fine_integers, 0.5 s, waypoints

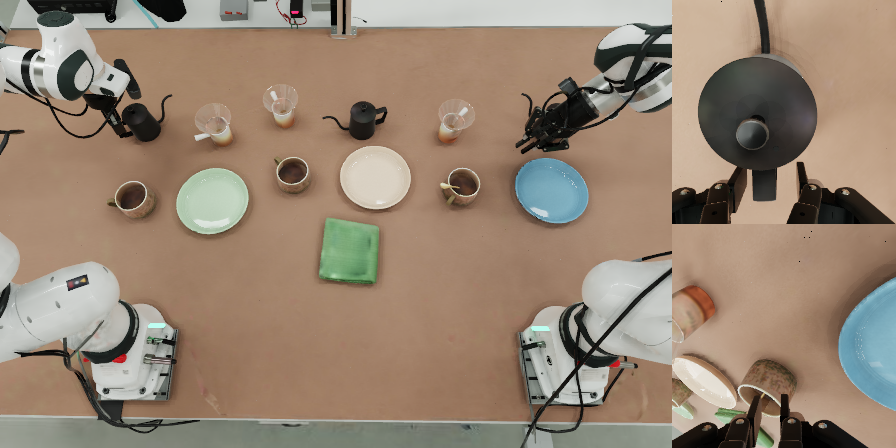R 465 -461 126, -22 62 -75, -58 -71 -41, 20. L 557 649 67, -10 11 -99, -83 -55 3, 46. Camera -92 12 1041, 35 1 -94, 1 -100 -1
46515,-46103,12628,-24081,6860,5490,1996,55738,64880,6725,-27181,14639,2179,4571

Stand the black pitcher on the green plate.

52785,-58948,13229,-28428,-6846,469,1933,55986,65489,6726,-27015,14286,2370,4625
